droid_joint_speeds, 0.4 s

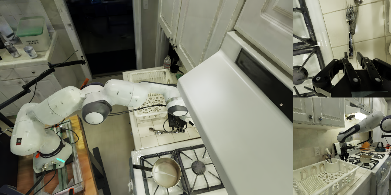R joints -9 59 -12 -57 12 109 6, 722 -195 61, -12 6 -99, 43 90 0, 28. Camera 328 -537 966, 28 57 -77, 90 -44 0

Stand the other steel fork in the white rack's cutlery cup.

[-0.01, 0.01, 0.01, 0.01, -0.01, 0.00, 0.00, 0.67]
